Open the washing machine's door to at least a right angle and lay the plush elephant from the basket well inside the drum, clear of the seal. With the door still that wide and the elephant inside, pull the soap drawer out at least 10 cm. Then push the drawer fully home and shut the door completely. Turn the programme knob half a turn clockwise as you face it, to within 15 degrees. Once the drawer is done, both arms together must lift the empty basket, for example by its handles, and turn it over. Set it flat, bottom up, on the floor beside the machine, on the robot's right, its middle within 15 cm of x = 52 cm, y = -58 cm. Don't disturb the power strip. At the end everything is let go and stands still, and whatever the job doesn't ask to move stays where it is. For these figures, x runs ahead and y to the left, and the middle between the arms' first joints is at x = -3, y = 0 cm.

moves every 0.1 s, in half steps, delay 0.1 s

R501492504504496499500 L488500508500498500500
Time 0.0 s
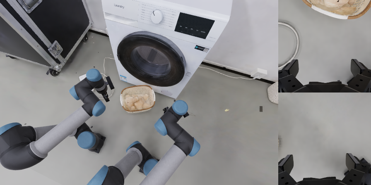C566 R549731301500600500544500410085 L435729346501600500544499410085

R505484509506490498500 L473500514500494500500
R510464520515478494500 L435498529500486500500
R515450529520468490500 L408498541500480500500
R521424544529452485500 L361496552500472500500
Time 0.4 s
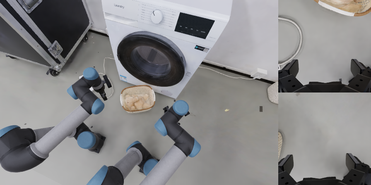C566 R550726303502600506552504415085 L428729350501600500548499412085

R524408554535442484500 L335498556500468500500
R528394561541434482500 L309498544501466502500
R528392561543434482500 L303498531499466502500
R528390563542432480500 L296498508498464501500
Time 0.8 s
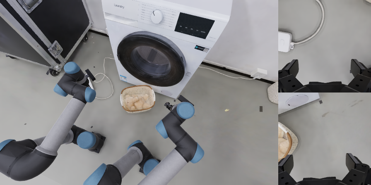C566 R554710313505595530580514441085 L398728358501600501565500424085

R526390563542432480500 L296500494498464501500
R526392563542432480500 L299502468500466500500
R528392561543434482500 L303502452500468500500
R528392561543434482500 L309502428500466500500
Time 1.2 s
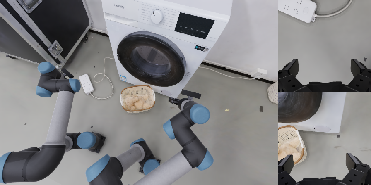C566 R559690325498583555598512485085 L361728356500600500580500440085

R528392561541432482500 L314504416500466500500
R524394562540434480500 L325504396498468501500
R524396562540434480500 L332504384498470501500
R514406565539440483500 L347504365498470501500
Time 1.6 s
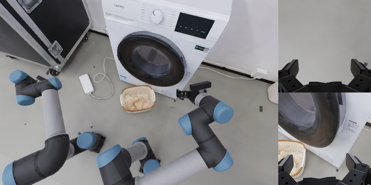C566 R564669336480568571596498528085 L328728340500600500590500457085

R509416568535444486500 L356506354500470500500
R495434570528454488500 L374508345500470500500
R489444572524458489500 L386508341500472500500
R483462563518468491500 L412506359499476498500
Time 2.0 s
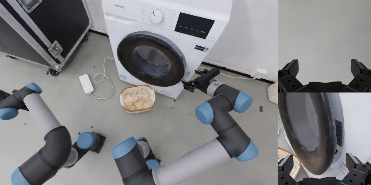C566 R565654348461555574580480556085 L302729314500600500597501475085

R484472554515476494500 L427506377499480498500
R488486537510486497500 L455504417499486498500
R491492526506490498500 L471506442498492501500
R495498512 L489504476
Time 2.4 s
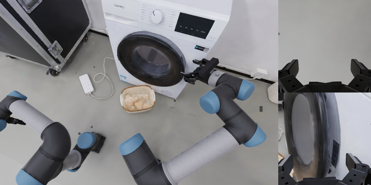C566 R562649357453550573570471565085 L290729294500600500599500487085

R497500505 L495504489
hold
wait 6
R497504505
R493508510
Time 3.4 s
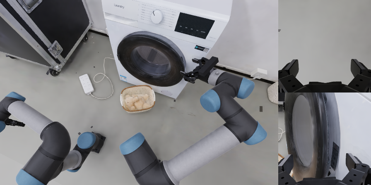C566 R562649358452550572569471566085 L289730292500600500599500487085

R485518521
R477524529
R470530532
R465530529
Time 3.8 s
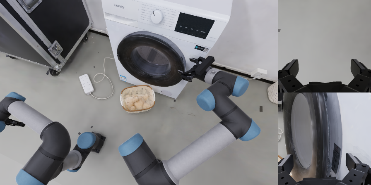C566 R559652362452550572569471566085 L289730292500600500599500487085

R464528521
R463526515
R466518499
R470514488
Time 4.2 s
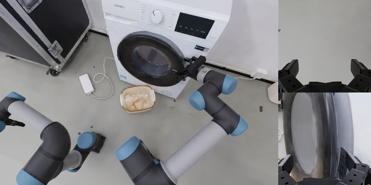C566 R553657366452550572569471566085 L289730292500600500599500487085

R474506468498502499500
R474504453495502497500
R466500433493504496500
R460498420492506494500
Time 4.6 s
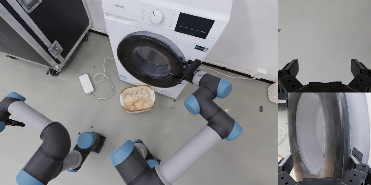C566 R548659361453551572570472566085 L289730292500600500599500487085

R445498401490510493500
R434498392487510491500
R419500384485510490500
R411500386485510490500
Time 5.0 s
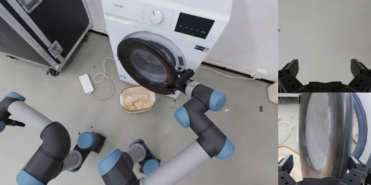C566 R538658343459558570572473564085 L289730292500600500599500487085

R402500391483512490500
R398500396483512492500
R390500405483512492500
R383500411485510492500
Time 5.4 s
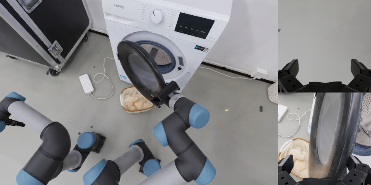C566 R520658324467568566575476562085 L289730292500600500599500487085

R376500421483510492500
R373500426483510492500
R368502438486512494500
R365502443488512495500
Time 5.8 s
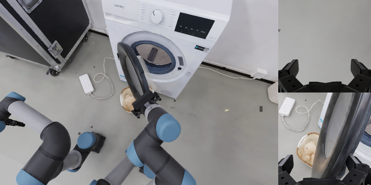C566 R498658310475576560578478559085 L289730292500600500599500487085

R360500455493512498500
R360500463496510499500
R356502477500510500500
R356504483500510500500
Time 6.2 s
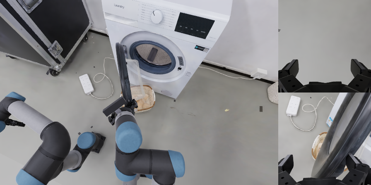C566 R473658302480579559581479555085 L289730292500600500599500487085

R355502494500512500500
R357500501500512500500
R356498514500510500500
R356498520500510500500
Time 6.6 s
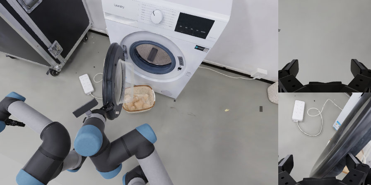C566 R446658301485579560585479549085 L289730292500600500599500487085

R357498532500510500500
R361500538500512500500
R371500545501510502500
R382500546501510502500
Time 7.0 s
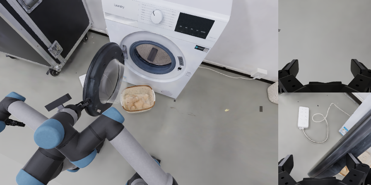C566 R420658307489579560588479544085 L289730292500600500599500487085

R417500538500506500500
R445498526502504499500
R478498510
R491498505
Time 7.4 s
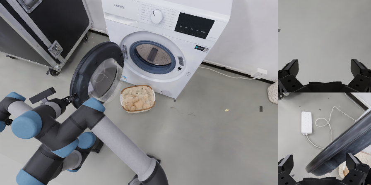C566 R406658313491579561589479540085 L289730292500600500599500487085

hold
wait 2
R501492496
R503484489
R507466473498502501500
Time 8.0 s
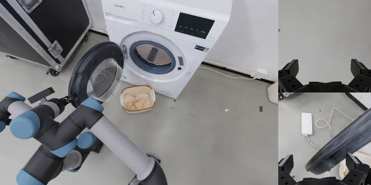C566 R405658313491578561589479540085 L289730292500600500599500487085

R512452463
R534446457497510503500
R553454460495516505500
R590476472492528509500
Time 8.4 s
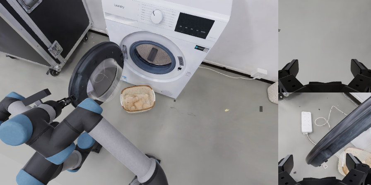C566 R409650307492580560591481537085 L289730292500600500599500487085

R614494484489536512500
R644520502485546513495
R657534511482550516495
R667546517482554516493
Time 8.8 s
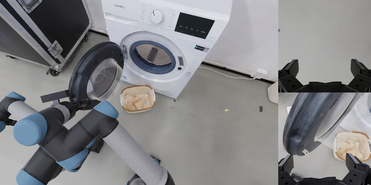C566 R430650304500584554598489516082 L289730292500600500599500487085

R667548517482554516500
R665548515482554516500
R665548517482554516500
R654554521482554516495
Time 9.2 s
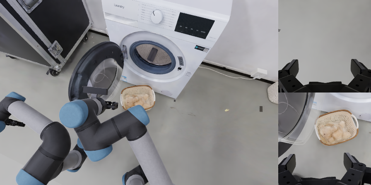C566 R460659308508590543599499483078 L289730292500600500599500487085

R643562528482554516495
R613580540482550516492
R591594551484550515500
R557616569484548515494
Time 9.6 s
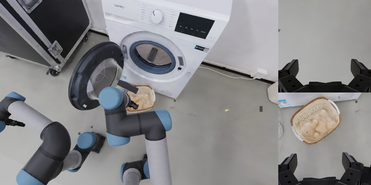C566 R484671314511595529587505452072 L289730292500600500599500487085

R537628579485546515500
R521640590483544513494
R518642591485544513500
R516644593483546513494
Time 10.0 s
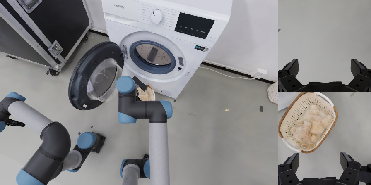C566 R491694328509598516569506428066 L289730292500600500599500487085

R516644591485546513500
R512640586485542513500
R509636581487538512500
R499624569488528510500
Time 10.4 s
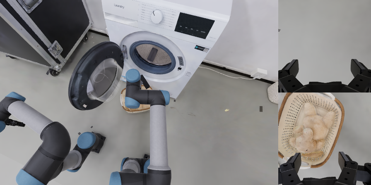C566 R493720345504600505547503412061 L289730292500600500599500487085

R492616560491522507500
R485592544495512504500
R482574532499508502500
R484546517
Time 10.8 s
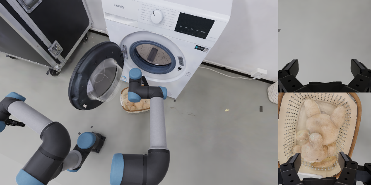C566 R492739355500600500535500406061 L289730292500600500599500487085

R488532508
R494514502
R498508501
hold
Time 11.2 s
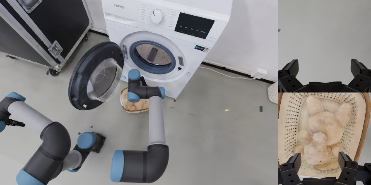C566 R490744357500600501534501406061 L289730292500600500599500487085

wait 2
R500514500
R500524500
R499554498
R499576498
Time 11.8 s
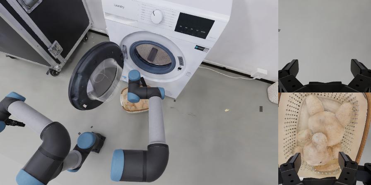C566 R490747357500600500534501406061 L289730292500600499599500487085

R499596498
R498596501
R498584501
R498570501
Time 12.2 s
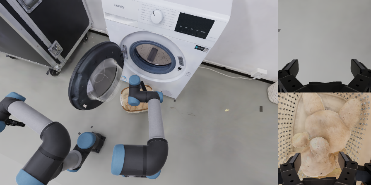C566 R490763357500600500534501406061 L289730292500600499599500487085

R499552498
R499544498
R499530498
R500520500
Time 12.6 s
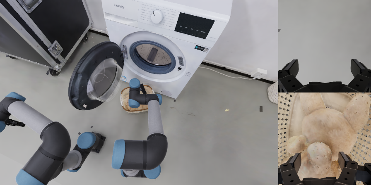C566 R490772357500600500534501406061 L289730292500600499599500487085

R499510498
R499504498
R499502498498498501460
R500500500498498501460
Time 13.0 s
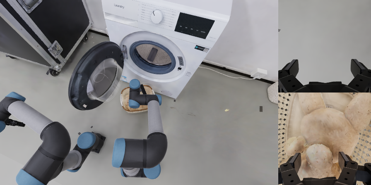C566 R490774357500600500534500406061 L289730292500600499599500487085

R500500500500500500460
R500500500499500498460
R500500500499500498464
R500500500500500500467
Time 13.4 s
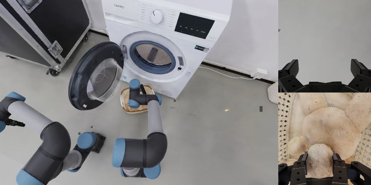C566 R489774357500600500535500406033 L289730292500600499599500487085

R502500499500500500468
R500500500500500500468
R500498500500500500469
hold
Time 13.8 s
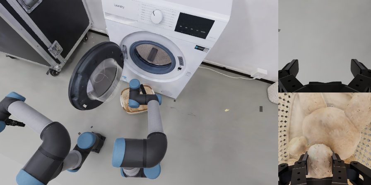C566 R490774357500600500535500406031 L289730292500600499599500487085

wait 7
R500496500
R500492500
R500476500
R500464500
R501436502
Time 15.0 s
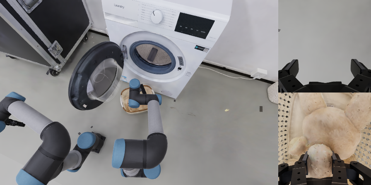C566 R489772357500600500534500406031 L289730292500600499599500487085

R501420502
R501394502
R501384502
R502372501
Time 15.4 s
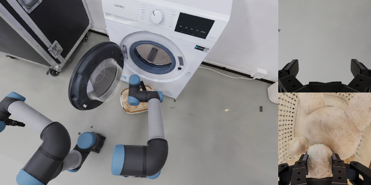C566 R489757357500600500534500406031 L289730292500600499599500487085

R502370501
R510376499508508500490
R516386498516512499490
R527400492527522499490
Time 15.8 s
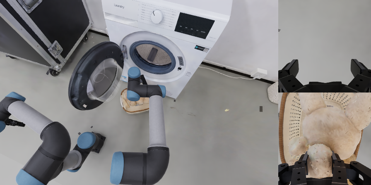C566 R490735357500600502532502405031 L289730292500600499599500487085

R532408489533526499490
R542420486539536499490
R546426485544538500490
R548430484546540499490
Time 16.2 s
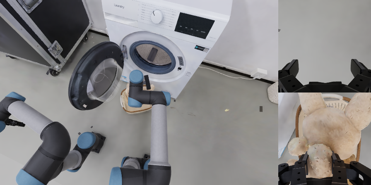C566 R496719355502597523515523404031 L289730292500600499599500487085

R548428484548538499490
R549428484546540499490
R549428482546540499490
R543430490546536499490
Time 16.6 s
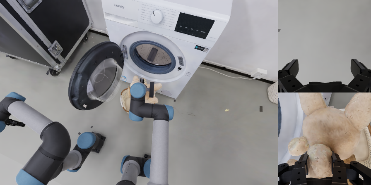C566 R505706352512586549492550414031 L289730292500600499599500487085

R536430496547532497490
R521428517546524495490
R508426529547520491490
R491428548545510489490
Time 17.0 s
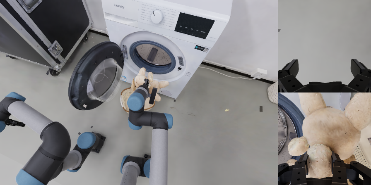C566 R510693352524568569479573435031 L289730292500600499599500487085

R480432555544506485490
R479444556536500488490
R478452548532500487490
R487468533521500492490
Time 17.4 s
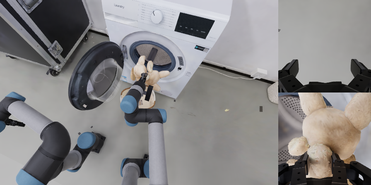C566 R507681362531546583484589457031 L289730292500600499599500487085

R490478524513500494490
R497490511
R498496507
hold
